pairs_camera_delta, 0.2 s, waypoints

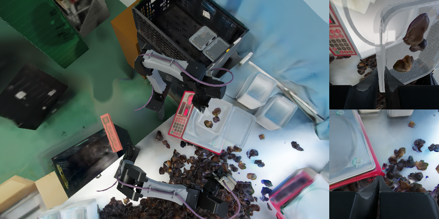R 267 277 796, 66 -62 42, 73 67 -14, 0. L 184 2 810, 36 40 84, 79 34 -50, 8. Camera 1058, 0 -23 -97

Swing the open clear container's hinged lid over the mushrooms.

R: position x=+20 y=-39 z=+9 rotation rx=+0.0 ry=+0.7 rz=+0.1 | L: position x=+0 y=+0 z=-1 rotation rx=-0.4 ry=-0.1 rz=+0.3 grip=-8
